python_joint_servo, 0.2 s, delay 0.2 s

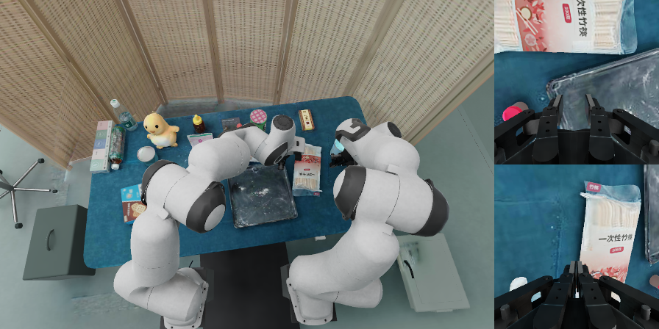R joints -15 16 -10 -131 33 135 89, 470 -407 92, 4 36 -93, 7 93 36, 1. L joints -22 31 -19 -109 8 141 10, 486 -174 99, -1 -9 -100, -99 17 -1, 28. Camera 12 -8 1170, 40 -1 -91, -4 -100 -1
right.servo_j([-0.255, 0.274, -0.173, -2.290, 0.570, 2.355, 1.554])
right.gripper.move(0.001)
left.servo_j([-0.378, 0.544, -0.335, -1.898, 0.147, 2.463, 0.171])
left.gripper.move(0.028)

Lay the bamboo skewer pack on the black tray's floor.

right.servo_j([-0.266, 0.315, -0.169, -2.280, 0.631, 2.377, 1.563])
right.gripper.move(0.000)
left.servo_j([-0.421, 0.646, -0.321, -1.765, 0.163, 2.424, 0.154])
